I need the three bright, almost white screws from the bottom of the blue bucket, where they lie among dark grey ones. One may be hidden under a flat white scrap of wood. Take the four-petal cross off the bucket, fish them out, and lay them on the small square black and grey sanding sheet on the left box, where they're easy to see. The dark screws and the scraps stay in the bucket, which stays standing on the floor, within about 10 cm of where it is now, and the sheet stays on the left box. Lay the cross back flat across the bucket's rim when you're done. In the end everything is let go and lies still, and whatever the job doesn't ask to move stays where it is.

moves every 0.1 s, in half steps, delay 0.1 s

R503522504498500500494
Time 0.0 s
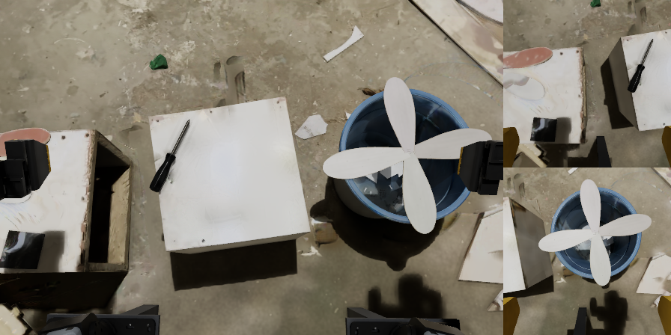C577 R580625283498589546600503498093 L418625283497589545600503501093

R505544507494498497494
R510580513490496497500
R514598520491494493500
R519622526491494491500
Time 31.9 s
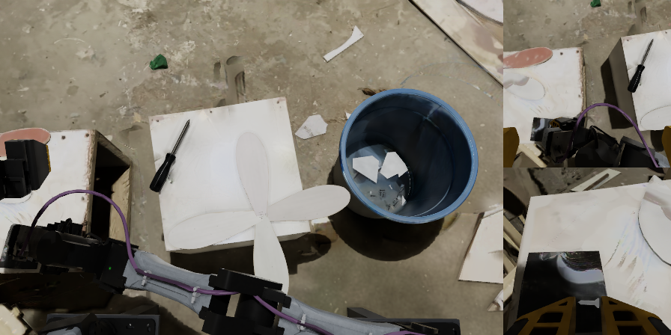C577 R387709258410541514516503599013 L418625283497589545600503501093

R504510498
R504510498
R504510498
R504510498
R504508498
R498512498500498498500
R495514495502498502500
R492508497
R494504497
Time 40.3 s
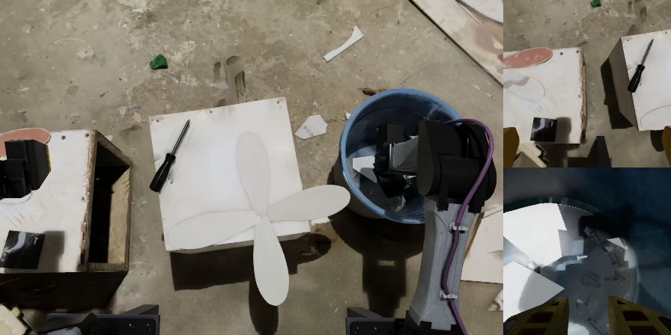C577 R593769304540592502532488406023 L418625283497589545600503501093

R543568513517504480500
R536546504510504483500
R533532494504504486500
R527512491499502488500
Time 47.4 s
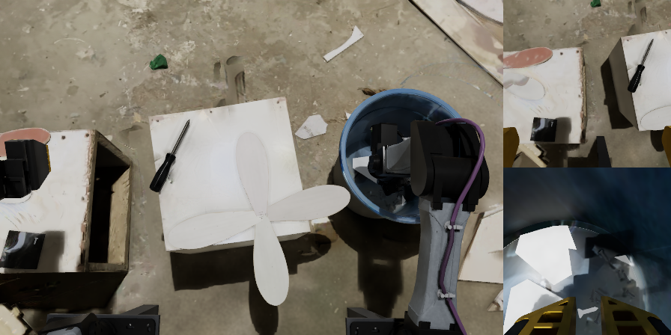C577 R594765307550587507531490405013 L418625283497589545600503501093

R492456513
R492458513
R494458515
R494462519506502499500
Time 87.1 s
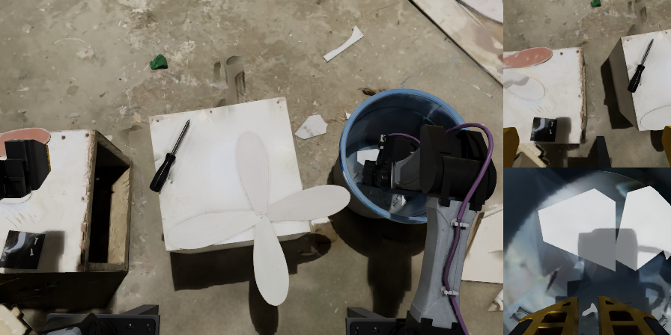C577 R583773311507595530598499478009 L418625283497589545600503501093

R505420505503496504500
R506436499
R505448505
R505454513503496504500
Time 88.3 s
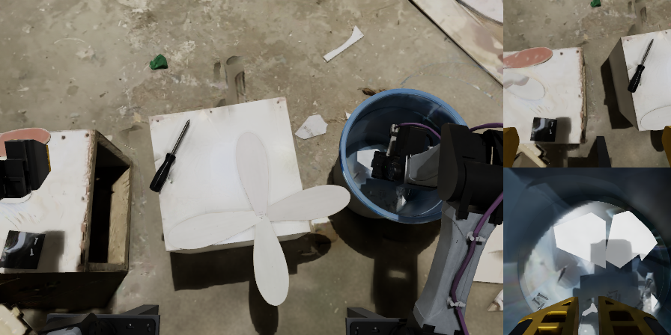C577 R584759313506594532598501479009 L418625283497589545600503501093

R497502494
hold
hold
hold
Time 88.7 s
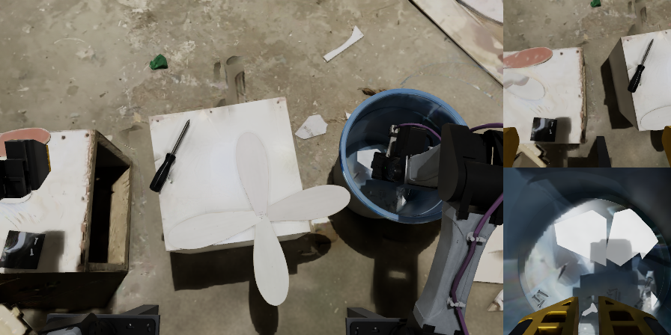C577 R584760312505595532598501480009 L418625283497589545600503501093

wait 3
R502480502498500502500
R502460500494500501500
R502422500490500503500
R504396498486500502500
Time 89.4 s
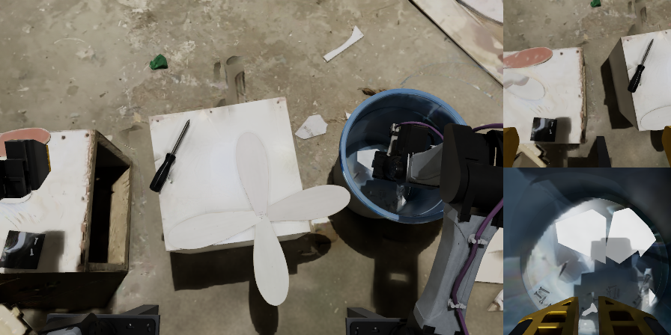C577 R584756313505595530598501480009 L418625283497589545600503501093

R503374490479500504500
R503368478475500505500
R504366470469502506500
R504364470469502506500
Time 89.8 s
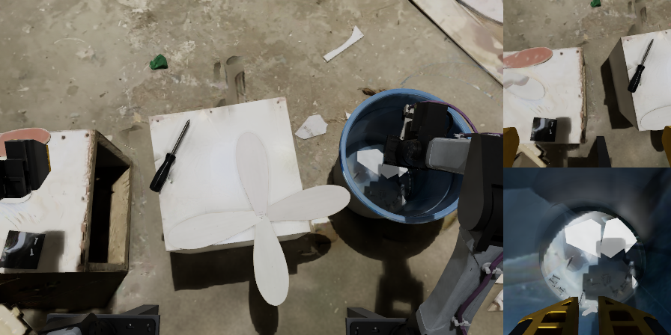C577 R584734315504596527598501480009 L418625283497589545600503501093

R496358469469498506500
R484352462469496508500
R446358447473484509500
R409366435475476509500
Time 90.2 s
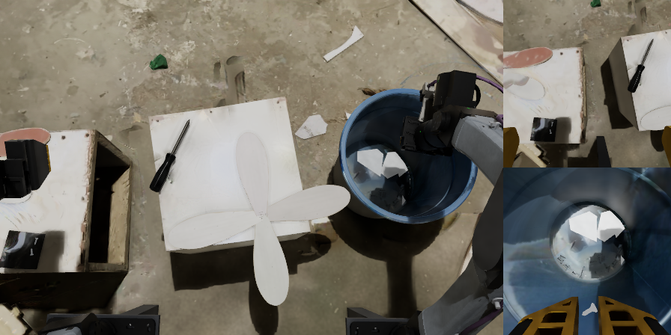C577 R585710315503598519598501480009 L418625283497589545600503501093

R364404421483462510500
R334436424491452511500
R324474422499446512500
R327500419501444510500
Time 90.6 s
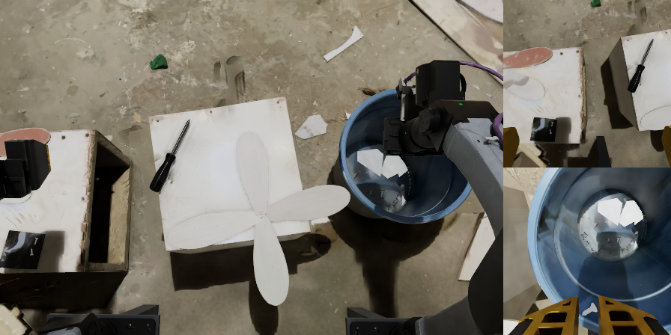C577 R565692306496599517600504500009 L418625283497589545600503501093

R329508429507442513500
R329504445514442514500
R326496459522442519500
R323494463523444523500
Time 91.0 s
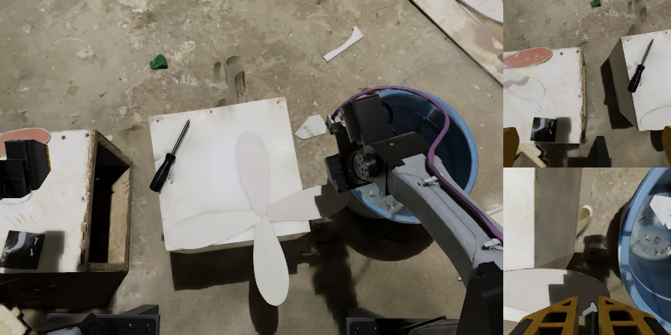C577 R538693291486598513594509532009 L418625283497589545600503501093

R319494462523444525500
R317494462521446527500
R315494462521448529500
R316498460519450528500
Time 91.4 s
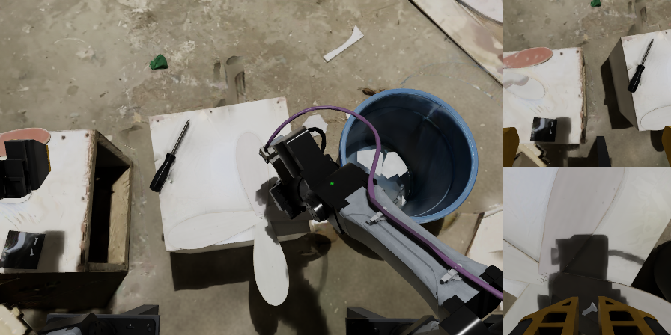C577 R511692281471594516578513561009 L418625283497589545600503501093

R311504461517452528500
R305504462515454530500
R299496466516456534500
R295492465516458538500
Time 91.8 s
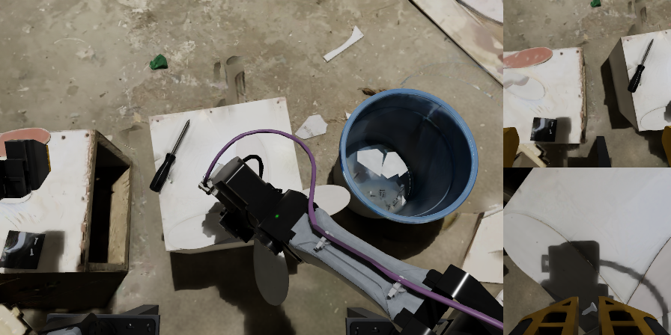C577 R486693271457590512558517580009 L418625283497589545600503501093

R295492461513460540500
R296494457513462540500
R296494453513464542500
R294494451513466544500
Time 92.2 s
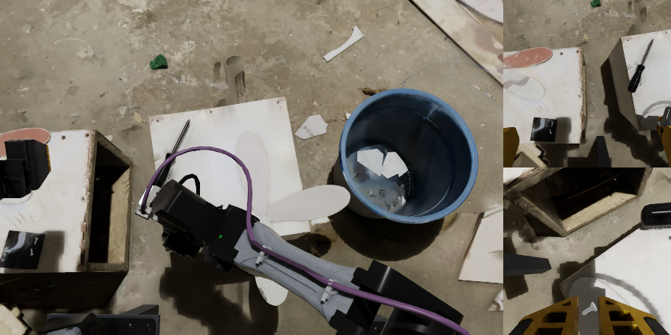C577 R457693264442581506537520591009 L418625283497589545600503501093

R295494449512468548500
R295494447512468550500
R299502449512472550500
R299508449512472550500
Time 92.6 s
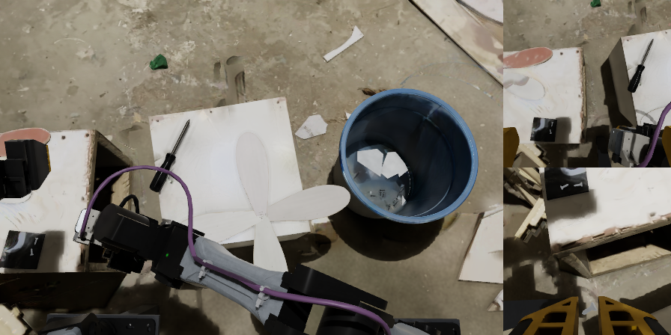C577 R429693255427569499518520596009 L418625283497589545600503501093

R314522459512478548500
R329534465511480546500
R358542475509486541500
R377546481509488539500
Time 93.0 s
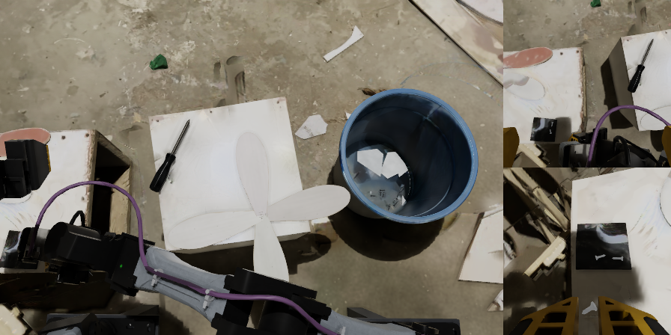C577 R400697250415552494503517598009 L418625283497589545600503501093

R411550483508492533500
R435552484507492529500
R466552484506494519500
R480546485505496513500
